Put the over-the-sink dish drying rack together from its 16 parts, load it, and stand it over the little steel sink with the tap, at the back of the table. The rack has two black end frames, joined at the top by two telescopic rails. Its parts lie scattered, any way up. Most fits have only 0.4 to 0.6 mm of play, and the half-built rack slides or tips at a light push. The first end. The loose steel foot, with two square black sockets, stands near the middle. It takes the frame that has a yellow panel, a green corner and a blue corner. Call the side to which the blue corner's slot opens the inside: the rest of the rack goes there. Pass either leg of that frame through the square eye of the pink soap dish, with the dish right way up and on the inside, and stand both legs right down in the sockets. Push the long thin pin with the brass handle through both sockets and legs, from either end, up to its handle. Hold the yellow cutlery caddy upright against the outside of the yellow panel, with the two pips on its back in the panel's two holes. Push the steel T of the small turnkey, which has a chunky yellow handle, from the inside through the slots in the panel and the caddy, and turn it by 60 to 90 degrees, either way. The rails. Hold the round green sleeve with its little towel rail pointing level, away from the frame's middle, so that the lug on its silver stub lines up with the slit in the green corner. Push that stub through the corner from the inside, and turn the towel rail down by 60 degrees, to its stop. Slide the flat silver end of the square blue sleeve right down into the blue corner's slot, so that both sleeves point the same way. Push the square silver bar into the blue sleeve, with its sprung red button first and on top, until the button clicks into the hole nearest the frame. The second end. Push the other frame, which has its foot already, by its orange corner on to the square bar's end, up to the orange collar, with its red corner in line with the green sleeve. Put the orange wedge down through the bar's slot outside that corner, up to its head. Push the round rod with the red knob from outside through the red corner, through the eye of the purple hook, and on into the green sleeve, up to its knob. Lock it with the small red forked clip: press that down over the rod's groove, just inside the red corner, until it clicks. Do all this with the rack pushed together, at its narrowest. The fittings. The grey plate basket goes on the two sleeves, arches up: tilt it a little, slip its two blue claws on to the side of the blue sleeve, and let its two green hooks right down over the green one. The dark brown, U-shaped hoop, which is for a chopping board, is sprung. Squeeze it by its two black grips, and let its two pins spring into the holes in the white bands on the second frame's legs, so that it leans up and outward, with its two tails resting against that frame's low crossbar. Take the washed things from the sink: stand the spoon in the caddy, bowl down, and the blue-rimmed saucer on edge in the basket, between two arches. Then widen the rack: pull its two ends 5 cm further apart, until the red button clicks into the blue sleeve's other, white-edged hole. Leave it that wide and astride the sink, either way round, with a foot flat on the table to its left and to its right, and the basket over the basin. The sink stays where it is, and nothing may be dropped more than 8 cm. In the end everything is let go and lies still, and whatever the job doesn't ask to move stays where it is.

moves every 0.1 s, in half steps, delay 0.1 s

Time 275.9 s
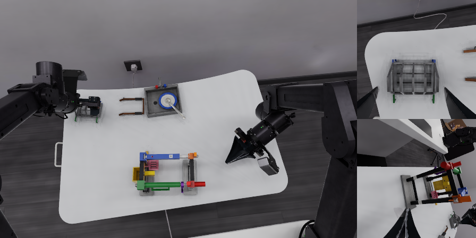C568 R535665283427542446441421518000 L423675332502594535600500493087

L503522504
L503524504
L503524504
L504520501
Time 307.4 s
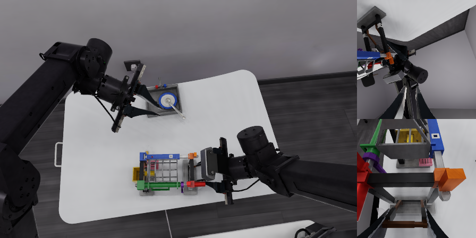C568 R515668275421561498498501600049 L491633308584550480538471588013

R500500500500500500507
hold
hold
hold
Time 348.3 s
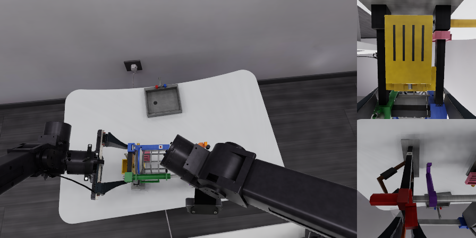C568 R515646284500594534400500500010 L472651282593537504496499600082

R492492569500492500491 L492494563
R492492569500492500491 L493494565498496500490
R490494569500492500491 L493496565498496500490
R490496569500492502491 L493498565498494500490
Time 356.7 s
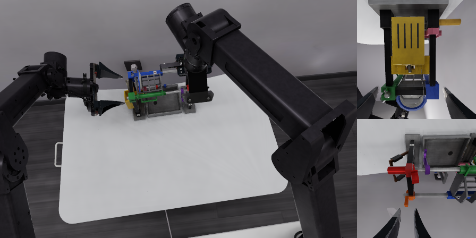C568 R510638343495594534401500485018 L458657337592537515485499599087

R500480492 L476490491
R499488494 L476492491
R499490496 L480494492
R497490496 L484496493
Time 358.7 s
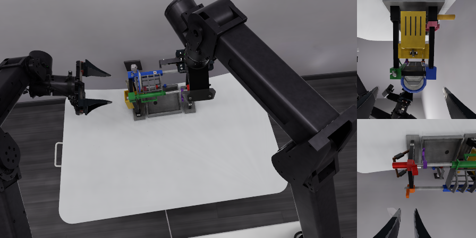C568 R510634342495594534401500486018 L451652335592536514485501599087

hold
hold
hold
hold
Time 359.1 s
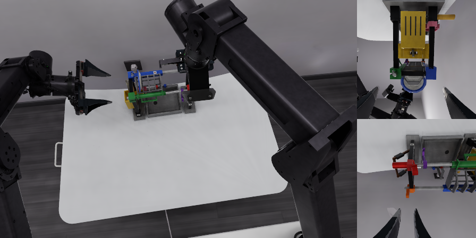C568 R510634342495594534401500486018 L451652335592536514485501599087

hold
hold
hold
hold
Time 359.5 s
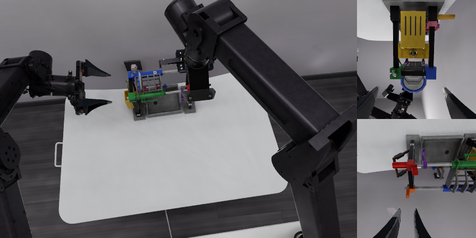C568 R510634342495594534401500486018 L451652335592536514485501599087

hold
hold
hold
hold
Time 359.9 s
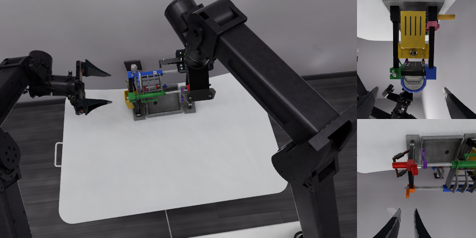C568 R510634342495594534401500486018 L451652335592536514485501599087

done
